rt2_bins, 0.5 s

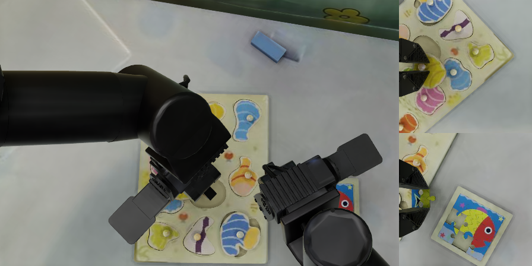R 257 -101 45, 0 0 -100, -81 -58 0, 28. L 269 47 58, -1 0 -100, 59 80 0, 11. Camera 157 15 1035, 20 3 -98, 13 -99 0

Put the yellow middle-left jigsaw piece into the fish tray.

0 127 98 128 128 128 80 189 122 108 116 128 128 128 234
